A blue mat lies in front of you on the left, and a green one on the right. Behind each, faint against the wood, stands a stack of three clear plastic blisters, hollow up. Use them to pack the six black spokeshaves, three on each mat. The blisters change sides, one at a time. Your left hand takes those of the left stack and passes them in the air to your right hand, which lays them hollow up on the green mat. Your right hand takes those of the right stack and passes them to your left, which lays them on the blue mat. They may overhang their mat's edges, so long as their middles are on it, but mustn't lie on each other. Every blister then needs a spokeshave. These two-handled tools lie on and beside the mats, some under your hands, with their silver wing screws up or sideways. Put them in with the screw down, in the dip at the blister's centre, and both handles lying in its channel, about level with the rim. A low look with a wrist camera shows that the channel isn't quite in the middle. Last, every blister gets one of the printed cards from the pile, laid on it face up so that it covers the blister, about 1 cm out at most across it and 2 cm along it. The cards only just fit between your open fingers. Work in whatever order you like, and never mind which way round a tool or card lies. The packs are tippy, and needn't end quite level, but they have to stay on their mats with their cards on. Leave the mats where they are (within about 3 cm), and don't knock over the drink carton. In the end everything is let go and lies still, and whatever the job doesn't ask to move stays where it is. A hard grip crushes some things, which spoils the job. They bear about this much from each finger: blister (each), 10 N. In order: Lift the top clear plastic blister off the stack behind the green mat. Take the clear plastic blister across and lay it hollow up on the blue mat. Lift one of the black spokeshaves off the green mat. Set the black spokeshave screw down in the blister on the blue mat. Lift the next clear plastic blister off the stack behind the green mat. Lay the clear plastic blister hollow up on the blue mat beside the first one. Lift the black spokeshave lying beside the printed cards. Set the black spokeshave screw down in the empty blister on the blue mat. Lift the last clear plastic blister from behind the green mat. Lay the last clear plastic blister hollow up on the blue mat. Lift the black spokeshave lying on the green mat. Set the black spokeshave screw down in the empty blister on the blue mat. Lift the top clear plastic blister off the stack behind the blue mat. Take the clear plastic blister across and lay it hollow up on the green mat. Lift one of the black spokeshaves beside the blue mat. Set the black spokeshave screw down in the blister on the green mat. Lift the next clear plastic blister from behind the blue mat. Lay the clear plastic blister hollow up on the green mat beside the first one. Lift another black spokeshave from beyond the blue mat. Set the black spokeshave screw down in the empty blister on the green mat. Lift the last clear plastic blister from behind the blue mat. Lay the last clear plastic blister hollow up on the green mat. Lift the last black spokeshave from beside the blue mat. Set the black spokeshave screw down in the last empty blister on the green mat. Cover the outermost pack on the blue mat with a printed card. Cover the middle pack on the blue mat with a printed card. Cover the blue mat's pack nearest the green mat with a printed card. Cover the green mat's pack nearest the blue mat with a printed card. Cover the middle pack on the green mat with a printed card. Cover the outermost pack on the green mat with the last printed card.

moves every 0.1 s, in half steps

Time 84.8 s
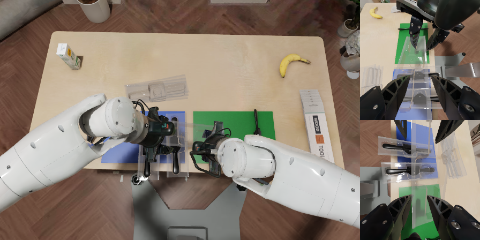C573 R518681289470590531511471595031e597590231 L492669288546589500499501400046e407593234

hold
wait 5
L500500500500500500483
L500500500500500500483
L500500500500500500491
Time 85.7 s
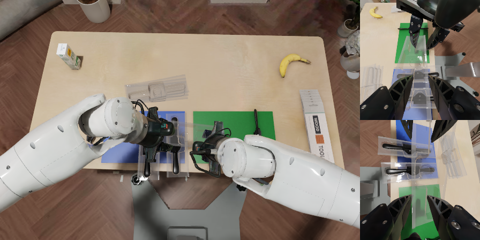C573 R518681289470590531511471595031e597590231 L491669288546589500499501400032e407593234

hold
hold
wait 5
R500500500498500502514
R500500500498500502512
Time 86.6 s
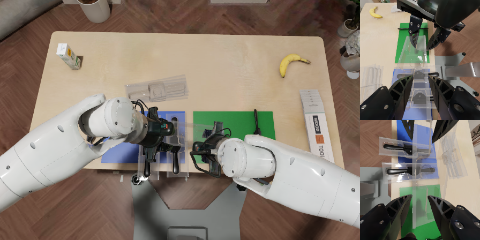C573 R518681289469590531511471595038e598590231 L491669288546589500499501400032e407593234

R502500502500500500507
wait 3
R502494498
R504488496
R516478493500504502500 L500498500
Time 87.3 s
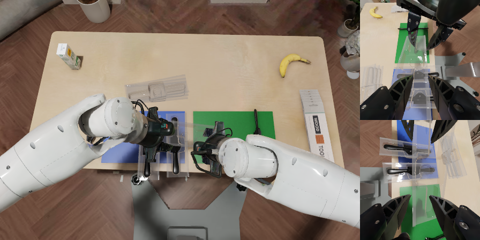C573 R519680288469590531511471595042e599590230 L491669288546589500499501400032e407593234

R523470490500510504500 L498498500
R536476492500520506500 L488494499
R544486495501526508500 L478492499
R550506497499532510500 L470492498502496500500
